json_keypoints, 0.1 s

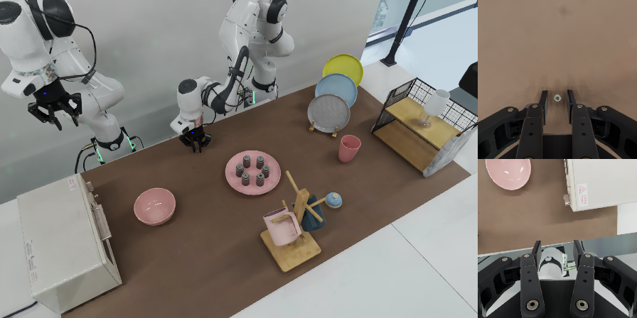R 318 -500 410, 0 0 -100, -16 -99 0, 44. L 266 -100 13, 0 0 -100, -52 -85 0, 25. Camera 1169 -395 1100, -55 31 -78, 49 87 0
{"right": {"points": [317.8, -500.7, 530.5, 322.9, -468.8, 410.5, 312.5, -532.2, 410.4]}, "left": {"points": [265.9, -99.6, 132.6, 254.8, -118.9, 12.6, 278.1, -80.8, 12.6]}}

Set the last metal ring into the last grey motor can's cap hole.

{"right": {"points": [317.7, -500.8, 530.5, 322.9, -469.0, 410.6, 312.5, -532.1, 410.5]}, "left": {"points": [266.1, -99.7, 132.6, 255.4, -118.2, 12.6, 277.7, -81.8, 12.6]}}
